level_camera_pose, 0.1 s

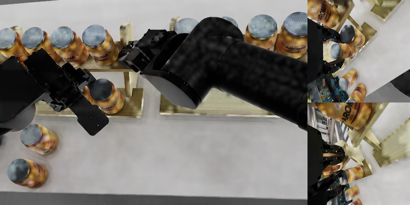R -200 701 403, -56 69 46, -63 0 -78, 0. L -342 749 334, -23 94 25, -75 0 -66, 64. Camera 853, -18 92 36, 98 19 0
R450675351444569546437500422000 L415687333477594525425500434064

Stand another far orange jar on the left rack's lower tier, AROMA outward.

R451678349445571544437500422000 L415688333478594526425500434052
